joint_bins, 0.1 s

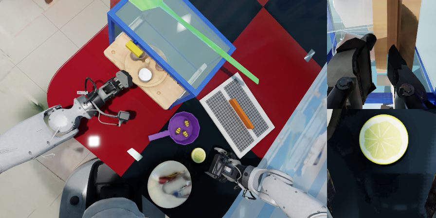R joints -67 23 13 -121 -52 -17 -11, 173 -366 76, 24 48 -85, 89 -46 0, 92. L joints 41 -61 -5 -78 132 29 -3, 478 -36 144, 60 -80 1, 1 0 -100, 10. Camera 297 3 846, 10 -22 -97, -2 -97 22

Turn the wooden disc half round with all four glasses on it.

128 128 128 128 128 128 128 194 134 124 128 120 138 122 103 0
